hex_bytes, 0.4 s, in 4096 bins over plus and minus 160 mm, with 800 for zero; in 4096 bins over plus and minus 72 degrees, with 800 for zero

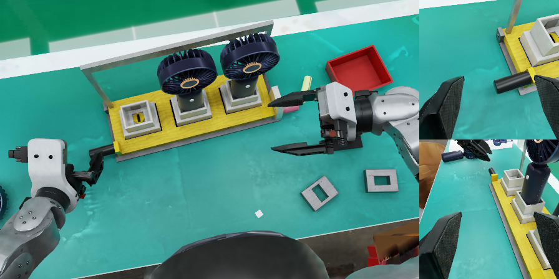R 101 573 166, -96 27 -4, -4 2 100, 63. L -215 643 144, 9 64 76, 100 -7 -6, 63. Camera 731, 0 97 25, 100 0 0

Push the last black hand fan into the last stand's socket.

80080080080080080037364E3E153587A57374339F
